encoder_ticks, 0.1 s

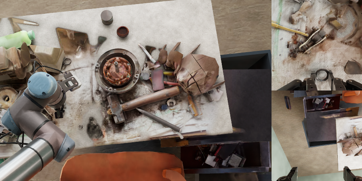R joints 44 -126 110 -94 -70 -41, 375 -504 433, 48 -1 -88, 1 100 0, 88. L joints 54 -75 122 -136 -89 45, 463 272 31, -1 1 -100, 98 17 -1, 28. Camera 274 -12 1276, 20 1 -98, 5 -100 0
2553,610,3298,977,1248,1583,88,2665,1199,3435,498,1032,2559,28

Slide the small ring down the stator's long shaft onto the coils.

2553,610,3298,977,1248,1583,88,2628,1204,3311,639,1056,2521,0
